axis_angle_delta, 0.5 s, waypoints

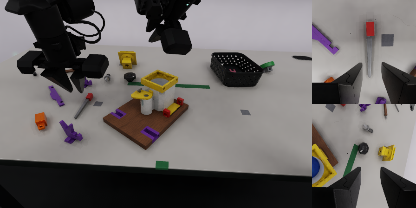R 324 22 192, 46 50 -73, 71 28 64, 28. L 251 214 70, 16 0 -99, -5 -100 -1, 27. Camera -110 -2 301, 80 2 -60, 4 -100 2

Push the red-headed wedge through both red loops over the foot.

right position: 2.1 1.2 3.0; rotation: -0.05 -0.60 0.80 29.6; gripper: 2.6
left position: 0.0 0.0 0.0; gripper: 2.6
